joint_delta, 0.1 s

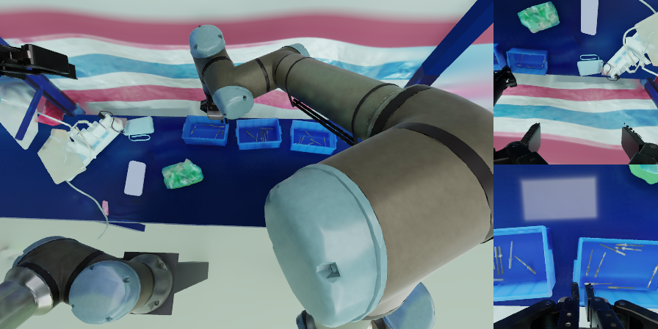R joints 117 -64 95 -123 -91 28, 498 99 79, 2 0 -100, 0 100 0, 9. L joints 73 -127 111 -103 -83 -16, 369 364 433, 49 0 -87, -2 100 -2, 88. Camera 74 -5 768, 36 4 -93, 3 -100 -3

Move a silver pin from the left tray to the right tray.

R531528460511499541501
